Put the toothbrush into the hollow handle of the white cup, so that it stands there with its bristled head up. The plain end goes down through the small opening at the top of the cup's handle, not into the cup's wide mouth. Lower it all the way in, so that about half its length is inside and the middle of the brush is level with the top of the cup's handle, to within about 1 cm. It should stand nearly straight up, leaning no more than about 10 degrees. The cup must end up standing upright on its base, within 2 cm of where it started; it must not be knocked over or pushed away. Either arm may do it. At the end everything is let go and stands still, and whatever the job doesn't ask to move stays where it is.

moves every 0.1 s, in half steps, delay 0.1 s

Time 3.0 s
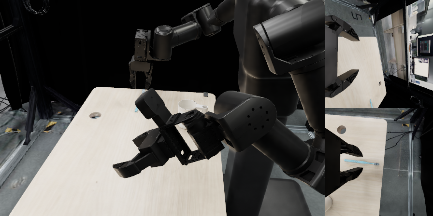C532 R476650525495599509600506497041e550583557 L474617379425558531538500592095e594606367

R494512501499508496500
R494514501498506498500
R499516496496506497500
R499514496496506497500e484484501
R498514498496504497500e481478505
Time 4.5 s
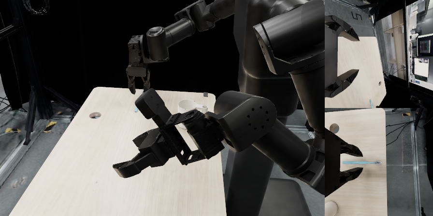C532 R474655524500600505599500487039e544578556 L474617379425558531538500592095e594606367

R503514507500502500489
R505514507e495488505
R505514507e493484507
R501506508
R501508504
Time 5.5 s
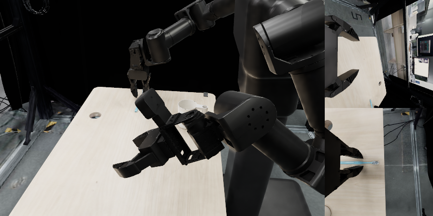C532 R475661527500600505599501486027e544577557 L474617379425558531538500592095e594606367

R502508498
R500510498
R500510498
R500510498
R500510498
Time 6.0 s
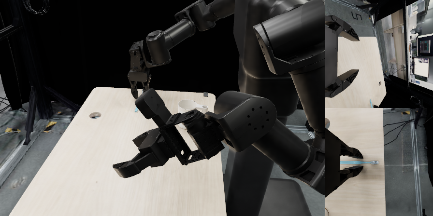C532 R475663527500600505599501486027e544578556 L474617379425558531538500592095e594606367

R502510498
R500500500
hold
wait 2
R500502500500500500473
R500502500500500500473
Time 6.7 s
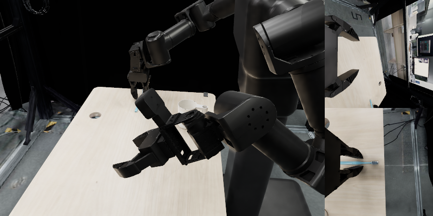C532 R475663527500600505599501486024e544578556 L474617379425558531538500592095e594606367

R500502500500500500481
R502502500500500500489
R502502500500500500489
R502502500500500500489
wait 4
R507476493500492500490
R514450488502482500490
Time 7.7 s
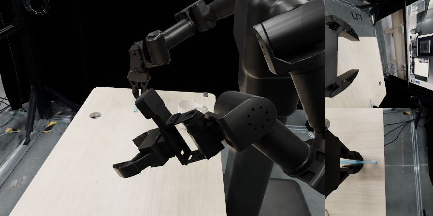C532 R475663526500600505599501487011e544577557 L474617379425558531538500592095e594606367

R517430483503470505490
R522426477505464507490
R526438476505462509490
R527450474507460509490
R528460478509460510490e512460526
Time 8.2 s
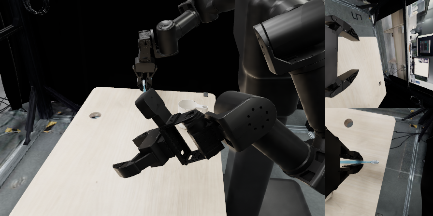C532 R481648522494599508599505514011e548570564 L474617379425558531538500592095e594606367

R526462476509462510490e510460524
R526464480508462512490
R526466478508462512490
R528470478510462512490
R526470478510464514490
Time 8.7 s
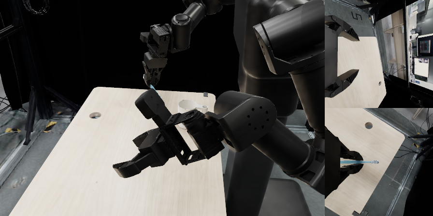C532 R488640517481597512587511547012e553563570 L474617379425558531538500592095e594606367

R528474478510464514490
R526474478509464516490
R526474478511464516490
R528474480511466516490
R528476478511468518490
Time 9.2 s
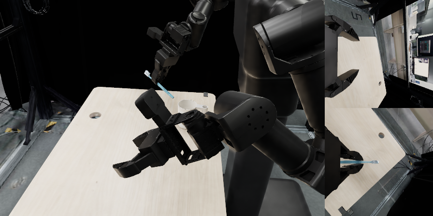C532 R494633512464592512566516574012e559559574 L474617379425558531538500592095e594606367

R526476478513468518490
R530480477513468518490
R530480479513470520490
R530482479511470520490
R528482476510470522490
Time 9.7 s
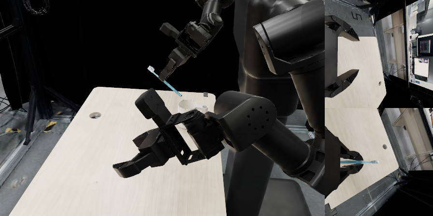C532 R500627506444582509539516591012e566558576 L474617379425558531538500592095e594606367

R528484478512472524490
R530486479510474524490
R530488479508474524490
R530486479508474524490
R532484477506472525490
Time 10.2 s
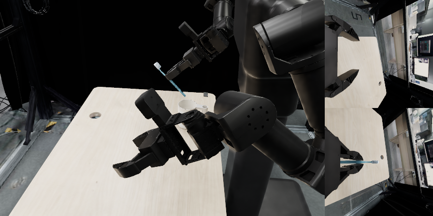C532 R505622501424566500511514598012e575557578 L474617379425558531538500592095e594606367

R535482475504472525490
R538482478504474523490
R538480478504472523490
R539478476502470523490
R538478478502470523490
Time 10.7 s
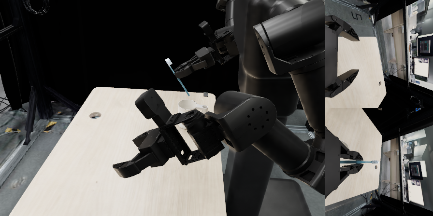C532 R514615493414546479481510598012e585552580 L474617379425558531538500592095e594606367

R538480478503472521490
R538480478501470520490
R537480476498468522490
R534484479498470522490
R534486477494470521490
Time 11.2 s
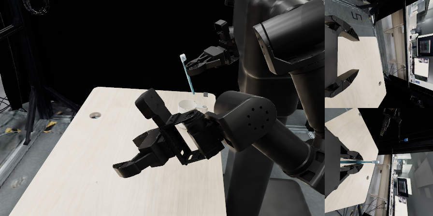C532 R524609486416528454453503588012e591546580 L474617379425558531538500592095e594606367

R534484477492470521490
R537488476490470521490
R537486474488470520490
R537496474487472518490
R530502477487478514490
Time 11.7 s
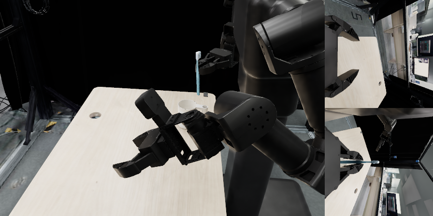C532 R533604479428508431431500572012e590548580 L474617379425558531538500592095e594606367

R526506478490482510490
R519502485495488507490
R514506488497492504490
R512506490497494504490
R512506490496494501490
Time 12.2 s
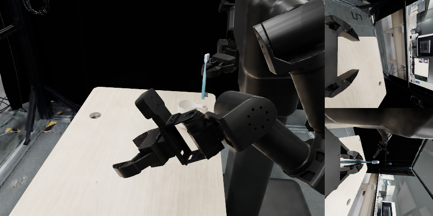C532 R539605475437499423423499563012e585555579 L474617379425558531538500592095e594606367

R509506493498496502490
R509506493498496502490
R509506493498496502490
R509506493498494502490
R505504495
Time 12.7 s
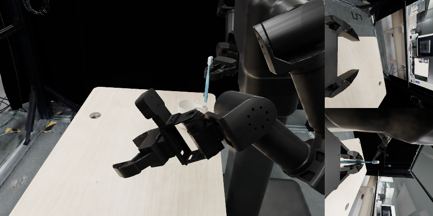C532 R541607473440496420420500560012e583558578 L474617379425558531538500592095e594606367

R503502496
hold
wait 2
R498504500
R496508499
R494512499
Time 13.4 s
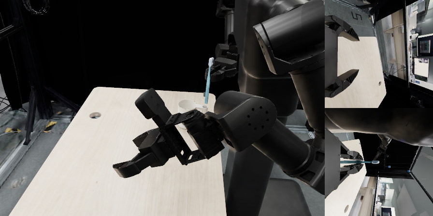C532 R542608472441496419419500559012e582559578 L474617379425558531538500592095e594606367

R494510499
R496510501
R498510502
R498512502
R498510500
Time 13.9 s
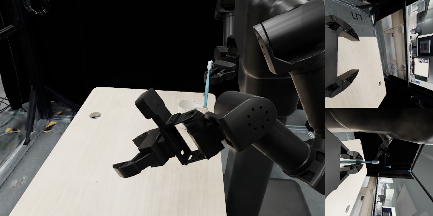C532 R541611472441496419419500559012e581562577 L474617379425558531538500592095e594606367

R498510500
R500512500
R500512500
R500512500
R498508500
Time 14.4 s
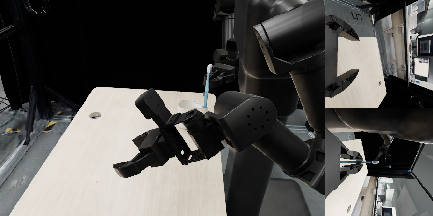C532 R541614472441496419419500559012e579564576 L474617379425558531538500592095e594606367

hold
hold
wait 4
R500516500
R500530500
R502546500
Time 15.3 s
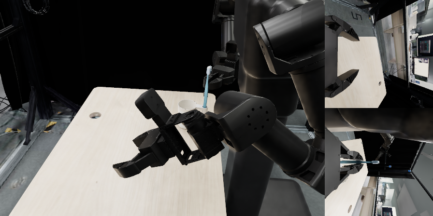C532 R541617472441495419419500559012e578566575 L474617379425558531538500592095e594606367

R502552500
R502536500
R500530500
R500530500
R502530498
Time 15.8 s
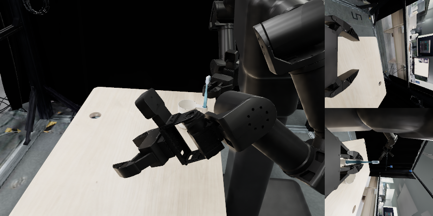C532 R541626472441495419419500559012e575574572 L474617379425558531538500592095e594606367

R502524500
R500514500
R500512500
R500512500
R502514500
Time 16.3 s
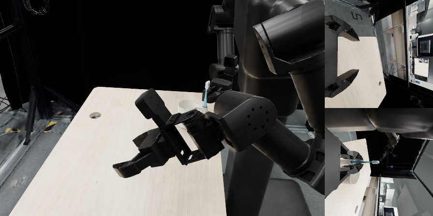C532 R541631472441496419419500559012e574577569 L474617379425558531538500592095e594606367

R502514500
R500514500
R500512500
R500506500e509506497
Re510502500
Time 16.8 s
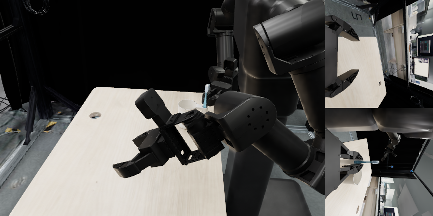C532 R541634472441495419419500559012e573580568 L474617379425558531538500592095e594606367

hold
hold
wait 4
R500500500500500500521
R500500500500500500521
R500500500500500500518
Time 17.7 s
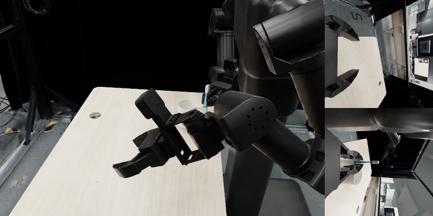C532 R541634472441496419419500559018e574580568 L474617379425558531538500592095e594606367

R500500500500500500508
hold
hold
hold
hold
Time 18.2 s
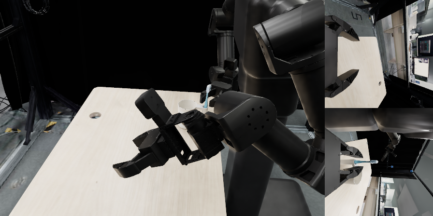C532 R541634472441496419419500559031e574580568 L474617379425558531538500592095e594606367

R507494509
R515488521
R525480533
R527478535
R523482530
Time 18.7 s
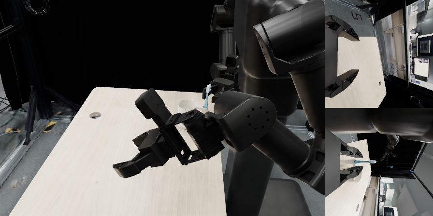C532 R544631477441496419419500559031e577576570 L474617379425558531538500592095e594606367

R527468535
R531452542
R520468528
R505490507
hold
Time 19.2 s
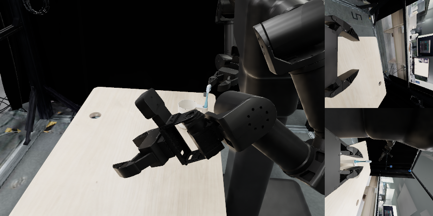C532 R550624485441496419419500559031e581568575 L474617379425558531538500592095e594606367

hold
hold
hold
hold
hold
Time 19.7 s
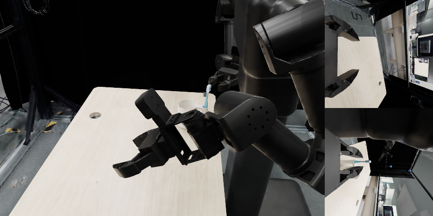C532 R550624485441496419419500559031e581568575 L474617379425558531538500592095e594606367

hold
hold
hold
hold
hold
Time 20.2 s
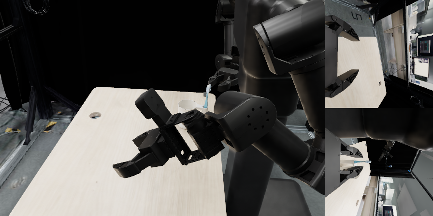C532 R550624485441496419419500559031e581568575 L474617379425558531538500592095e594606367

hold
hold
hold
hold
hold
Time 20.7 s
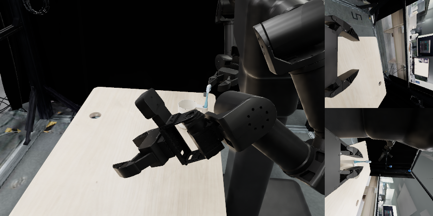C532 R550624485441496419419500559031e581568575 L474617379425558531538500592095e594606367

done
